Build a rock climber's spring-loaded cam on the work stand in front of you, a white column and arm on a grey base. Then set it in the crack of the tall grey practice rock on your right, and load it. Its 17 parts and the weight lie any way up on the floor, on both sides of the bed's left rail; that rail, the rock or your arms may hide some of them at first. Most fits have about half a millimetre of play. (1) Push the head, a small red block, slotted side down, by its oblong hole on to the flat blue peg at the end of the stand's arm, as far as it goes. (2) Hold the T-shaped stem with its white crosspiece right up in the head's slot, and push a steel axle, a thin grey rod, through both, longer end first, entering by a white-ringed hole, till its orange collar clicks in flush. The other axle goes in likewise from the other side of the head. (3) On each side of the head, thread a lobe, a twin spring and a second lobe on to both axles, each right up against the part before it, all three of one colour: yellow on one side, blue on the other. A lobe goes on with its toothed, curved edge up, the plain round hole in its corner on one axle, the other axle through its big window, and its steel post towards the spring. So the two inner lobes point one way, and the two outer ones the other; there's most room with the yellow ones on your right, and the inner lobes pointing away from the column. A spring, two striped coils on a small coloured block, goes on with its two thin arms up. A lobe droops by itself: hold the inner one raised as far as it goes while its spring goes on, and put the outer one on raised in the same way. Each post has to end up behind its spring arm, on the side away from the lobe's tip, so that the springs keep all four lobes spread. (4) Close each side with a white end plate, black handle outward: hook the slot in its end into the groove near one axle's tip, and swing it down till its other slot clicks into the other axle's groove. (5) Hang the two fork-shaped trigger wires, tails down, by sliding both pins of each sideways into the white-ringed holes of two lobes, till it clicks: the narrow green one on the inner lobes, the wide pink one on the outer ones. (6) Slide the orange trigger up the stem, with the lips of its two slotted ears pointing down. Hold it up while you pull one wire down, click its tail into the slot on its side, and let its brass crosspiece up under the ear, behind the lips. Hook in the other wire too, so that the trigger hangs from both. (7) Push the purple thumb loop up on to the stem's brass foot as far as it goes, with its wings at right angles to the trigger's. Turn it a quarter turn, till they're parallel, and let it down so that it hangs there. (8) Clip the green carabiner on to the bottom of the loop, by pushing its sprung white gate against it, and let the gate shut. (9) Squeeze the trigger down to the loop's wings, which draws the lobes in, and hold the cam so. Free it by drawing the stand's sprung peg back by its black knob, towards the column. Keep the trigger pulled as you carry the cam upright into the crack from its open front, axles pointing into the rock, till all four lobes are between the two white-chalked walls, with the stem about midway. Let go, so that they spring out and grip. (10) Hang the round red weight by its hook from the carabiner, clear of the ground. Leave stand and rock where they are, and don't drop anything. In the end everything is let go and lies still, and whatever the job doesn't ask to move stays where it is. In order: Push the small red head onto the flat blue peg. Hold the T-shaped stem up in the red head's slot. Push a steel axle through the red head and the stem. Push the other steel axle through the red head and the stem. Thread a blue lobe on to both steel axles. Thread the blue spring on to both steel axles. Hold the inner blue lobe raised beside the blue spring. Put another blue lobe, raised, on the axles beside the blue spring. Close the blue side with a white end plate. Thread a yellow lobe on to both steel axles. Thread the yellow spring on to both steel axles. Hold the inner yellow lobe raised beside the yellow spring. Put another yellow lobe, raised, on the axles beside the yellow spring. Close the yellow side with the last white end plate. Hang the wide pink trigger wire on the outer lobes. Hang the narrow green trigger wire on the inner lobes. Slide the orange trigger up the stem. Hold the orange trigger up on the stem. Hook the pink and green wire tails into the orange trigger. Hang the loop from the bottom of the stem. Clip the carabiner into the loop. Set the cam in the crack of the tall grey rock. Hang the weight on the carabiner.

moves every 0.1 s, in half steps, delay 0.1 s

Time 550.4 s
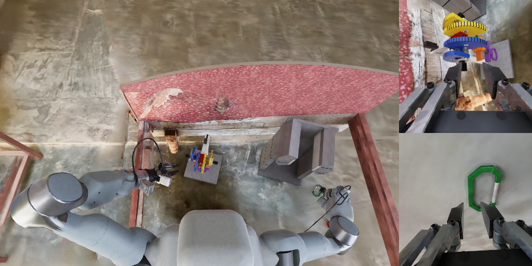C566 R697882315521594526421501561026e637751247 L476774324567563539478567430030e410640267

R505512503
R504512502
R503514504
R504516502
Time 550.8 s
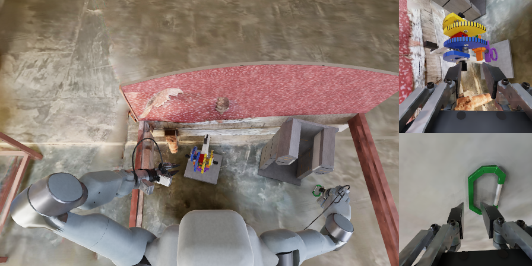C566 R698884316521594526421501561026e634754251 L476774324567563539478567430030e410640267

R504510502
R503504499
hold
hold
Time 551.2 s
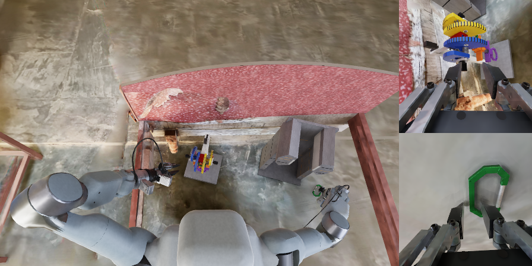C566 R699886316521594526421501562026e632756253 L476774324567563539478567430030e410640267

hold
R500504500500498500475
R500506500500498500475
R502504501500500500484
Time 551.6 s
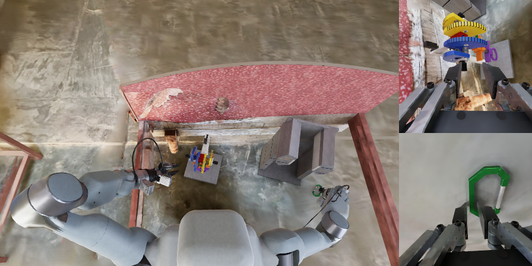C566 R699886316521594526421501561012e632756253 L476774324567563539478567430030e410640267

R500502500500500500494
R498502499500500500494
R497502501500500500494
hold
R496486498
R496472498
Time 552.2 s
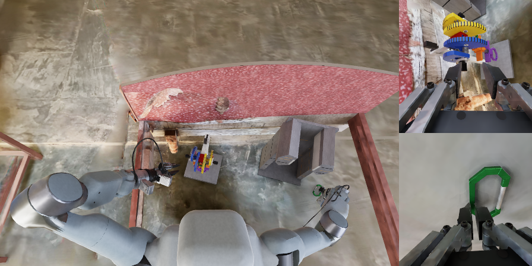C566 R699886316521594526421501561007e632756253 L476774324567563539478567430030e410640267

R496460498
R494460499
R488464500
R488464500
